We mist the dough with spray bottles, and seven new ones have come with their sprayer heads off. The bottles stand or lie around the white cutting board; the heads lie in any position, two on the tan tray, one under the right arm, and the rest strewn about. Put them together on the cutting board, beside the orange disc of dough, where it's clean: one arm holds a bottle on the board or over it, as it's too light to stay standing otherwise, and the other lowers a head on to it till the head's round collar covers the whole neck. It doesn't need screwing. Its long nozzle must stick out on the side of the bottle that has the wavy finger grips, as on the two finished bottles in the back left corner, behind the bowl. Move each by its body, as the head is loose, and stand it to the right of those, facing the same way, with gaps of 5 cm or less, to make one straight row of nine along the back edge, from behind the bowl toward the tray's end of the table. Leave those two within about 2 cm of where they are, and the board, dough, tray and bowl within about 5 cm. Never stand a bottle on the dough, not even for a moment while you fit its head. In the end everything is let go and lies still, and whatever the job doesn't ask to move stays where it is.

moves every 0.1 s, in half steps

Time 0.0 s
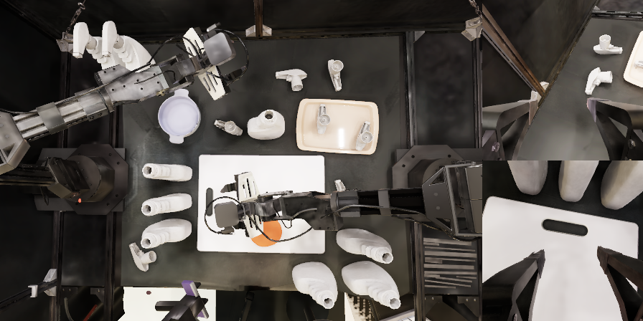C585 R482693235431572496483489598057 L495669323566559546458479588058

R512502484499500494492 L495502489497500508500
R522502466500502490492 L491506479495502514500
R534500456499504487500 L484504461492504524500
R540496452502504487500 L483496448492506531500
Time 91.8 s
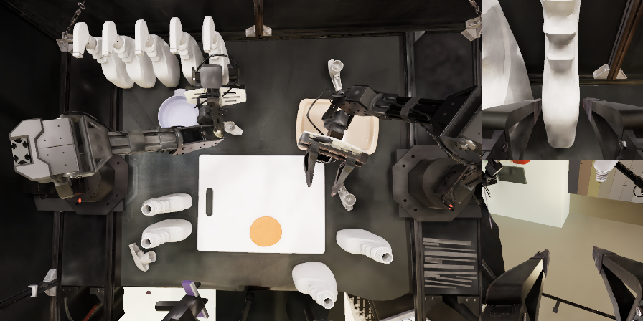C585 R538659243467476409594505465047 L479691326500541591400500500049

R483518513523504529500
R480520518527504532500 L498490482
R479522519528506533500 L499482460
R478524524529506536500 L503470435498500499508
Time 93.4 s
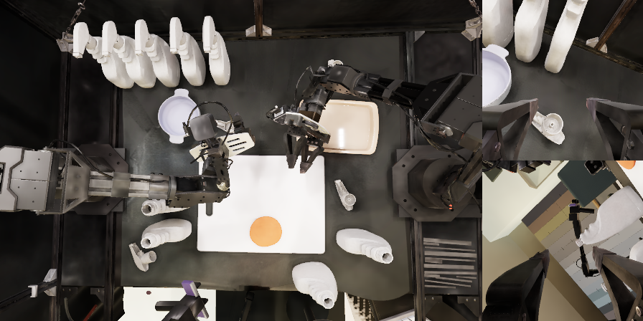C585 R526672255466503406558579482047 L486684288500560580408531477057

R484518525520504524500 L527484436483490475500
R484518525520504524500 L529484430482492474500
R480520528520504530500 L531486423480488470500
R484516523517504525500 L529484432482490474500
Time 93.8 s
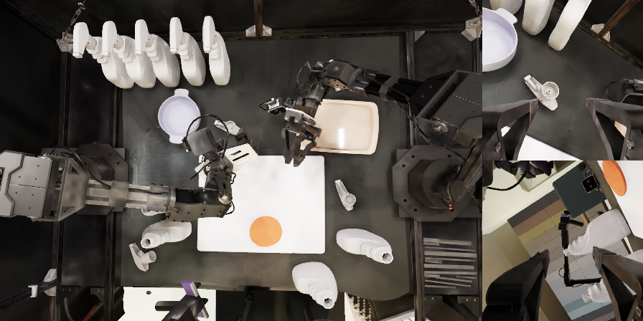C585 R524676258464508407545589490047 L489684277503568573415541466057

R483516527518504526500 L530484425482492474500
R482518529520504530500 L530484421478488472500
R484516525518504526500 L529486430480490476500
R483516527518504526500 L530486425480490476500
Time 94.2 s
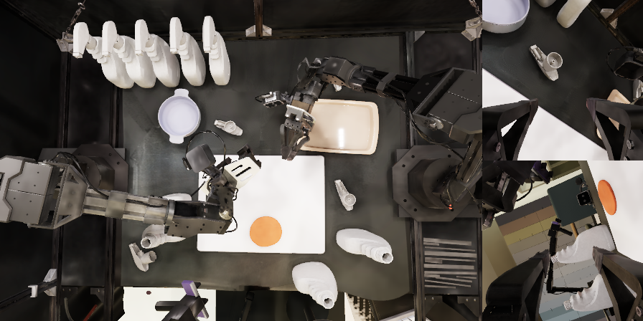C585 R522678261461511409533595498047 L493683267507574567423547456057

R482516529520504530500 L530488421479488475500
R483514527517506527500 L528490427481490479500
R483516527517506527500 L529492422481490479500
R480516528520506530500 L531494419478488476500
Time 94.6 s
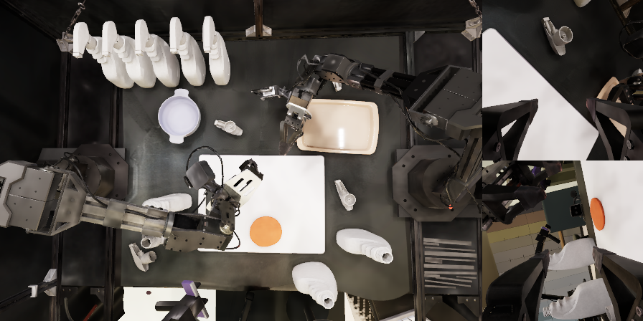C585 R519682265457515411515598509047 L497682255513580558436551443057

R481514526518504526500 L527494426481490479500
R481512526519504528500 L527494421478490479500
R479514529520504530500 L532492415478488476500
R481512526518504526500 L530494425480490480500
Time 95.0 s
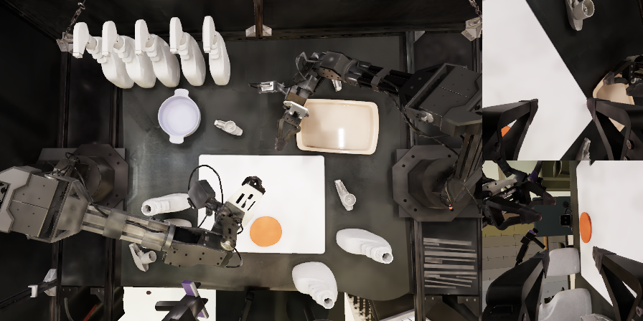C585 R516685269454517413500598520047 L501681244518585550449551431057

R480512528517506527500 L530492421480490480500
R478514526519506531500 L533492417476486478500
R481512526518506526500 L527492426480488480500
R481510526520506527500 L527490421478488479500
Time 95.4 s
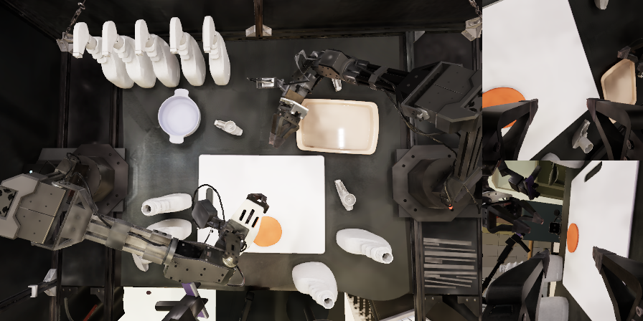C585 R513687272449519416485594530047 L505681233524588542462548421057

R479512529522506531500 L532490415475486477500
R481510526518506526500 L528492427478488482500
R480510525518506526500 L529492422478488482500
R477510528520506530500 L534492416475484480500
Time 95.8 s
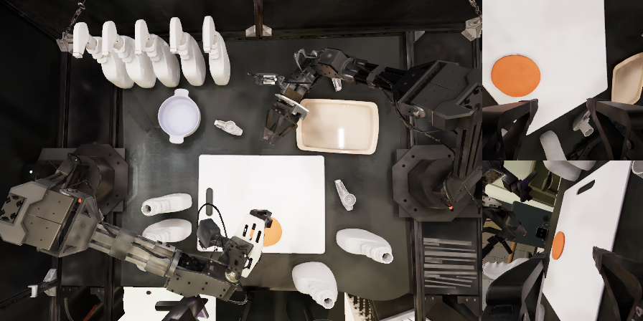C585 R510690275444519419471587541047 L510681222530589534476541412057

R480508525518504526500 L528490424478488482500
R480510525518506526500 L530490421477488481500
R477510528523506529500 L535490417474486478500
R482508524520506524500 L530490428478488482500
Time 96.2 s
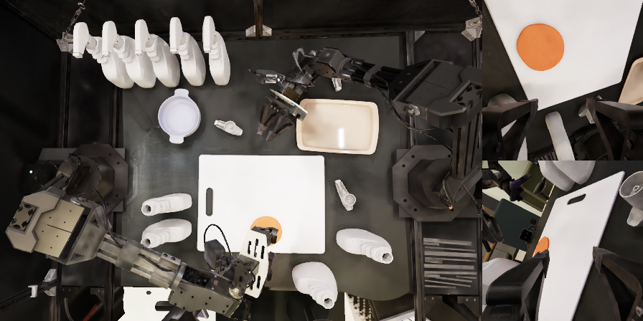C585 R507692278440519423459576551047 L515681211536589526489532406057

R480508528521506525500 L528490427478490482500
R476510530527508532500 L532488425477488481500
R472514532529508536500 L534488423476488482500
R471512533530508537500 L531488426476490482500
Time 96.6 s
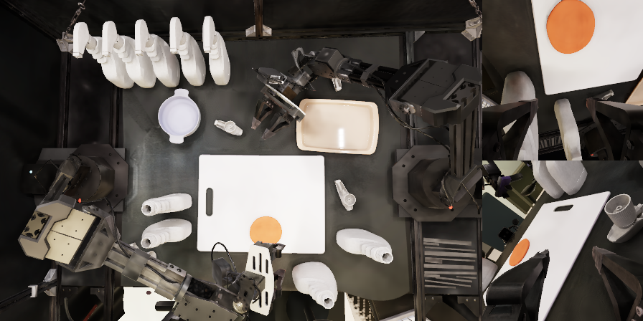C585 R504694281435519427449561561047 L519682202542589521499523403057

R471512533531510535500 L527488436479492485500
R472512532531510535500 L525488442482492487500
R471512530533510533500 L523486445482494487500
R471510530531510532500 L522486446482494487500
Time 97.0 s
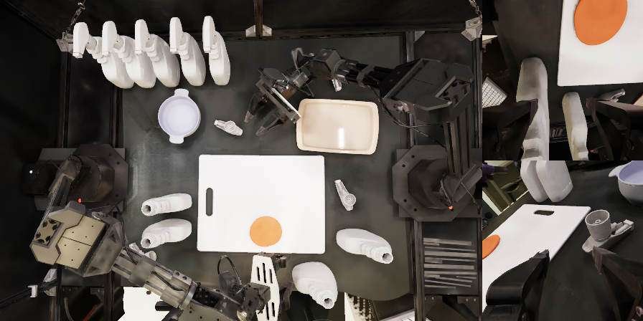C585 R499698286427518434441533574047 L524683194547587515508513401057

R481504523521508522500 L516484457487498491500
R482502519519506518500 L513484462489498492500
R480502518520506520500 L513484462489498492500
R482504519519506518500 L513482462489498492500
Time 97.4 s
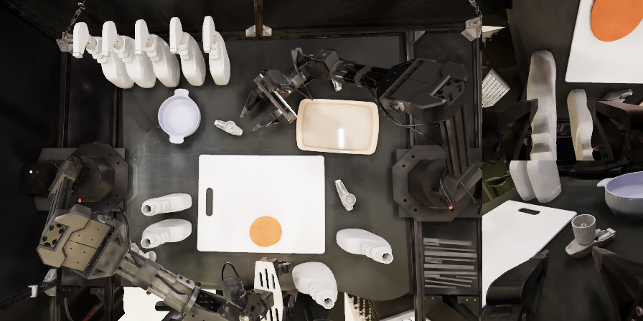C585 R497699288423517438441518578047 L526683191549586513511509401057

R486500512513504512500 L509480467491500491500
R489500509510504510500 L508480469490500493500
R487498508510504510500 L509484467490500493500
R487500508510504510500 L510484465489498492500
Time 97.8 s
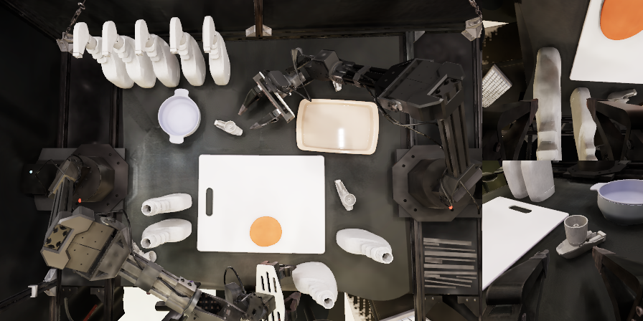C585 R495700290420516442442507581047 L527683189551585511513505401057

R488500506511502508500 L510482465489498492500
R490498503508502506500 L508480469490502493500
R492496501505500504500 L504480474494502495500
R493496500 L504480478494502495500
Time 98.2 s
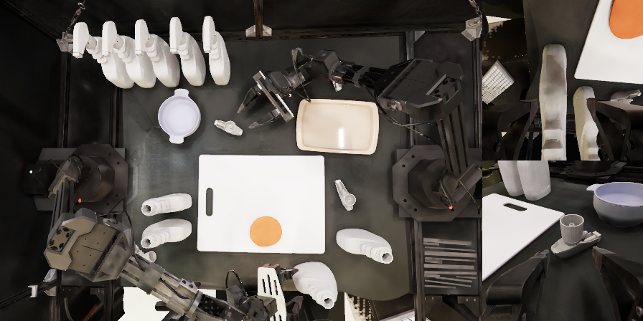C585 R495701291419516443443503582047 L528683187552585510514503401057

R494494498 L502482480495502496500
R494496498 L500482480495502496500
R494496498 L500482480495502496500
R496496499 L500484483495502496500
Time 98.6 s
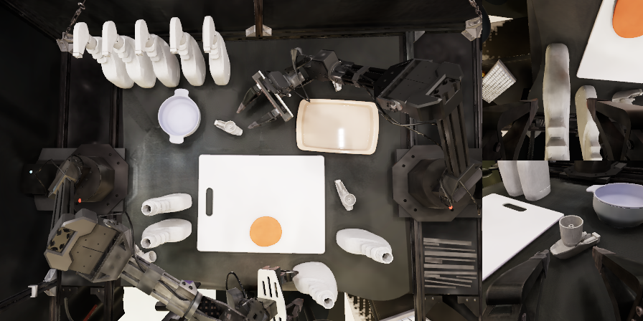C585 R494700291419516443443502582047 L528682186552585509514502401057

R497498500 L501486488
R498498499 L501490496
L500490500
L500492500
L500492500
L500492500
L502494501
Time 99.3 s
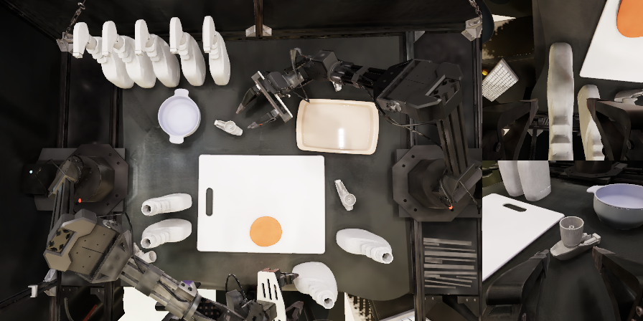C585 R494700291420516443442502582047 L528682184553584508513501401057

L502494501
L502496501
L502496501
hold
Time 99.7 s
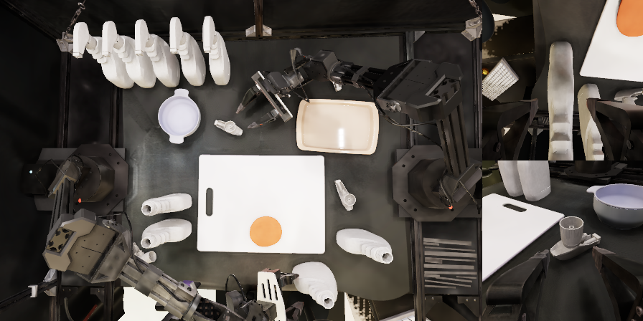C585 R494700291419516443442502582047 L528681184553584508513501401057

hold
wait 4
R486502495502498501500 L510518500
R471504492504496501500 L520534502
R474506488 L516538505
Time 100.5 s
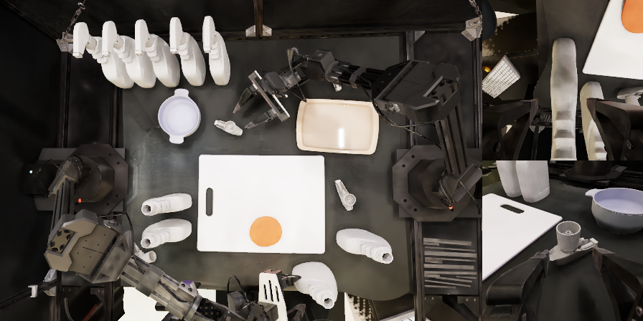C585 R491700290420516442442499581047 L530681183555583506513499401057

R477510484 L519548508
R480510483 L521548512
R479510485 L521550512
R481510486 L519544514
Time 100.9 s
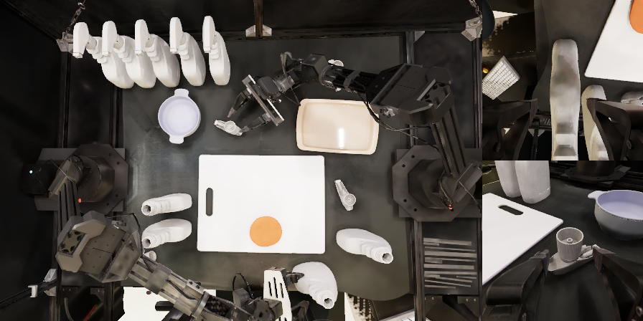C585 R488700288420516442441499581047 L532686183555583506513499401057

R487508491 L513538512
R492508494 L511534513
R490508493 L510536510
R490508493 L510538510
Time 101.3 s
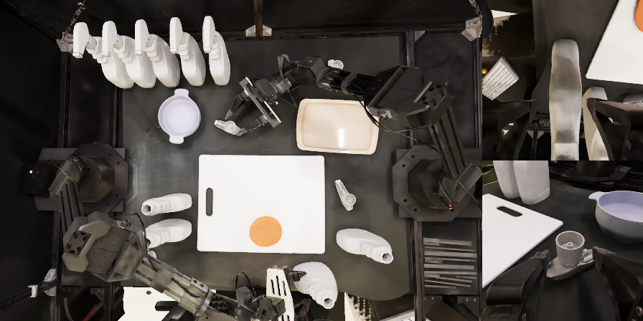C585 R486700287420516442441499581047 L534688183555583506513499401057

R488510489 L512538511
R490510490 L512536511
R492508494 L509532511
R497506498 L505528511
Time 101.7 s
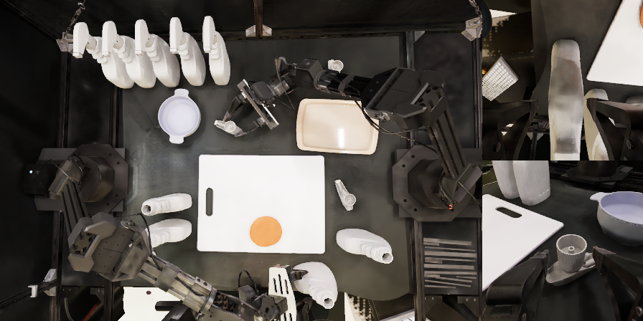C585 R484701285420516442441499581047 L535690184555583506513499401057

R498506499 L503522510502498504496
R498506499 L505522511
R498506499 L502522511
R500504500 L502524511
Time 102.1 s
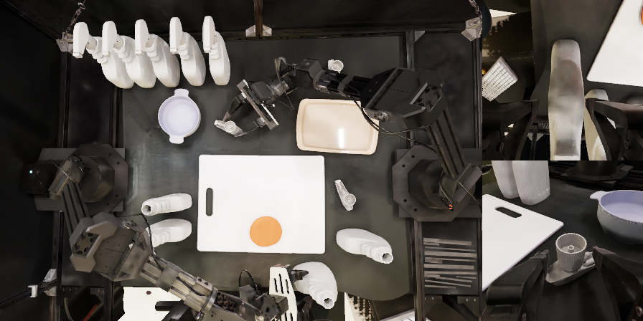C585 R484701286420516442441500581047 L536691184554584507514499401053

L501520508
L501512508
R500502497498498499494 L500508503502500501460
R501502498498498499494 L498502499502502501460
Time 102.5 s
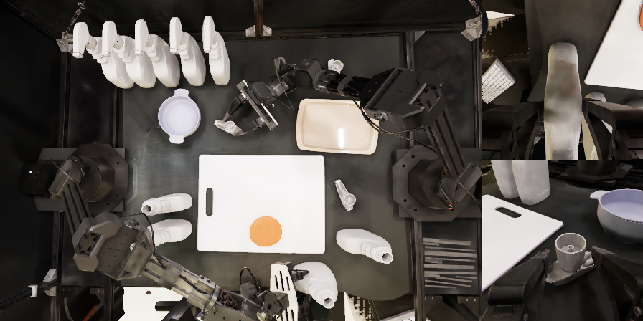C585 R484702285421516442441500581044 L536693185553584508514500401039

L498500499500500500460
L498500499500500500462
L498500499500500500462
L500500500500500500462
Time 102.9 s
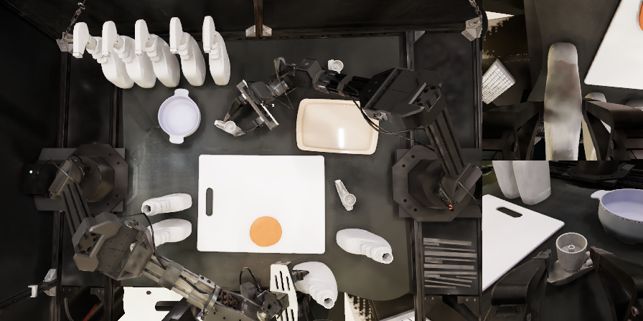C585 R484702285421516441440501580042 L536693185553584508514500401038

R500500500500500500460
R500500500500500500460
R499500502500500500471
R500500500500500500471
R500500500502500501471
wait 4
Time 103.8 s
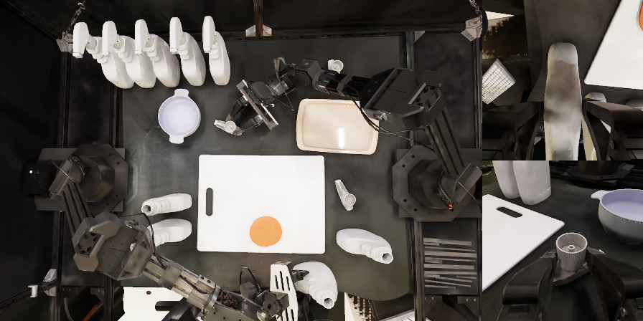C585 R484702285421516441440500580030 L536693185553584508514500401038

hold
hold
R500480500498500499490 L500480500
R501460498 L498458499
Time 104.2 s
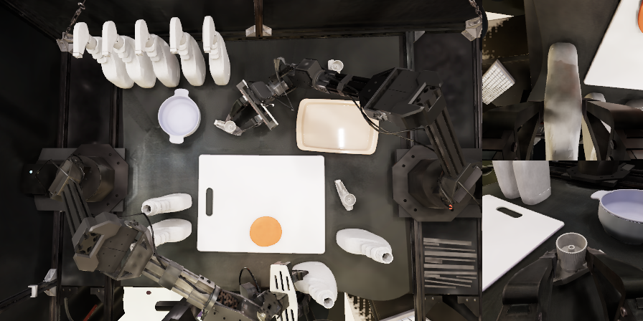C585 R484702285421516441440501580030 L536693185553584508514500401038

R500446493486502492490 L485444511503492502490
R501440486475504487490 L471432523505484506490
R501446481467504484490 L455430534504474508490
R502444477466502483490 L445430542504466508490
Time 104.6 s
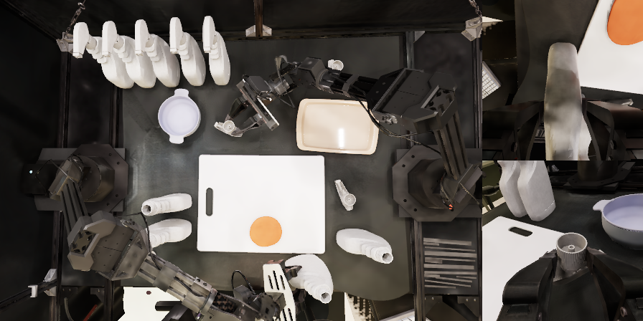C585 R484694283421514441443520580030 L530686191545588517526505404038

R502458484477502488490 L458446527502476504490
R503456485475502490490 L453462530503474507490
R506452482469502485490 L445470539504468508490
R508444481463502483490 L438472551504462508490
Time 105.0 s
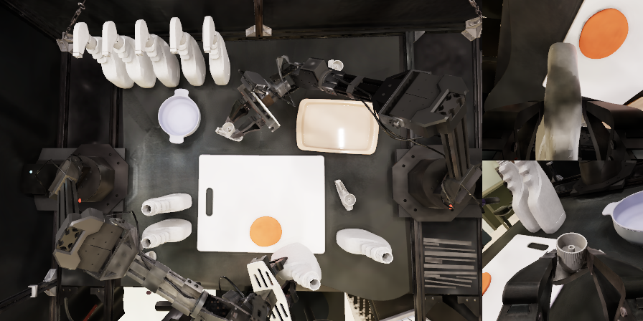C585 R485687280421511440448540575030 L522682198536589527544509411038

R508440479462504485490 L438472554504460508490
R510442480462504485490 L443480558504458505490
R511442478460502483490 L448484561503456502490
R512442479460502483490 L455492569502456501490
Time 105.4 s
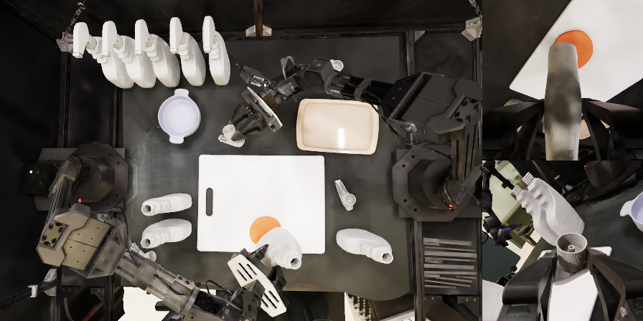C585 R486680277420506440455561565030 L513681205526590535563512423038

R512442479461502486490 L460496575501456498490
R514440481461502486490 L470504579501456496490
R514442481461502486490 L474506580502456494490
R514442481461500486490 L484510580501458491490
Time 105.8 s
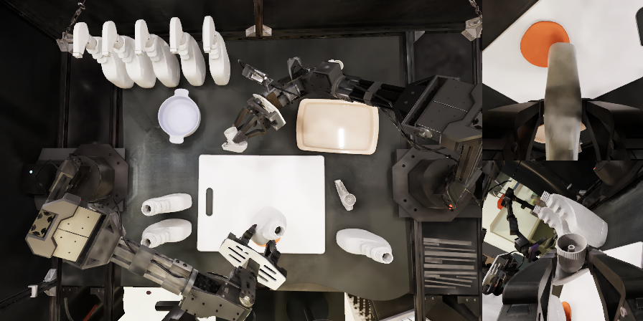C585 R489671274419498441465583544030 L507683219516590541583510446038

R516444482459500488490 L490510579503462490490
R517444483459500488490 L496508571504470488490
R517446480459500488490 L500504564504476488490
R517444480459500488490 L505502555505480489490
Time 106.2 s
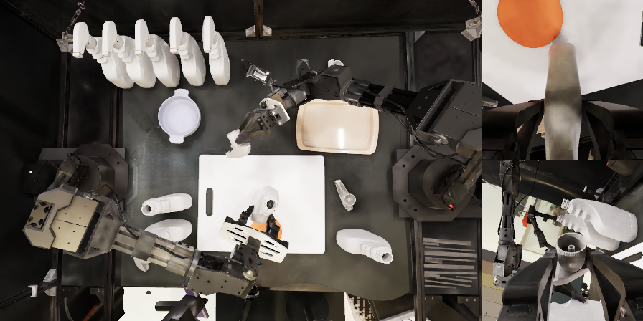C585 R492662271418490443474594520030 L507686231513588546592506462038

R517448480461500486490 L505500551505484489490
R518450481461500486490 L506498546505486489490
R519450484461500489490 L507494542506490492490
R519454484459500488490 L506492536506492492490
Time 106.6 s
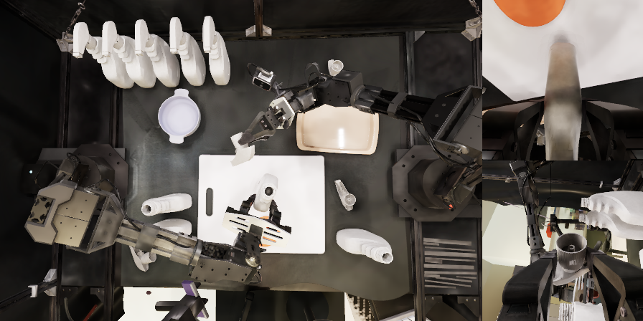C585 R494654268417483447483598495030 L508687238514586549595502470038

R518456481459500488490 L504494535506492492490
R518458481459500488490 L503502527505494494490
R518460481459500488490 L500508517504496495490
R517464483459500488490 L500516510
